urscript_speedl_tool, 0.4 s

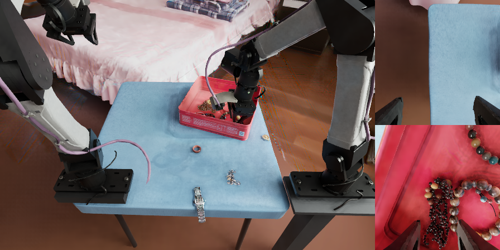R 146 521 568, -16 99 -4, -11 2 99, 34. L -297 251 609, 2 89 46, 100 0 -4, 63. Camera 562, -2 69 72, 100 3 0

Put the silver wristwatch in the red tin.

speedl(in_tool([0.000, 0.000, 0.000, 0.01, 0.00, 0.01]), a=5) # right
rq_move(158) # right
speedl(in_tool([0.000, 0.000, 0.000, 0.00, 0.00, 0.00]), a=5) # left
rq_move(74) # left
